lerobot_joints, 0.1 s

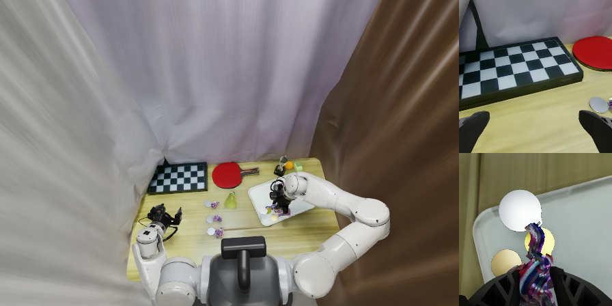R joints 14 -29 -40 -104 36 22 46, 367 -210 76, 0 29 -96, 100 3 1, 24. L joints 116 -80 -124 -134 6 50 -51, 357 301 151, 79 -23 -57, -28 -96 0, 82. Camera -107 40 1319, 54 -2 -84, -6 -100 -1
{"right_j1.pos": 13.9, "right_j2.pos": -29.2, "right_j3.pos": -40.0, "right_j4.pos": -104.0, "right_j5.pos": 35.8, "right_j6.pos": 22.3, "right_j7.pos": 45.8, "right_grip.pos": 29, "left_j1.pos": 115.9, "left_j2.pos": -80.4, "left_j3.pos": -123.9, "left_j4.pos": -134.2, "left_j5.pos": 5.6, "left_j6.pos": 49.9, "left_j7.pos": -51.3, "left_grip.pos": 100}

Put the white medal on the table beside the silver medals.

{"right_j1.pos": 8.5, "right_j2.pos": -30.1, "right_j3.pos": -33.9, "right_j4.pos": -114.7, "right_j5.pos": 41.2, "right_j6.pos": 34.5, "right_j7.pos": 36.1, "right_grip.pos": 0, "left_j1.pos": 115.9, "left_j2.pos": -80.4, "left_j3.pos": -123.9, "left_j4.pos": -134.2, "left_j5.pos": 5.6, "left_j6.pos": 49.9, "left_j7.pos": -51.3, "left_grip.pos": 100}
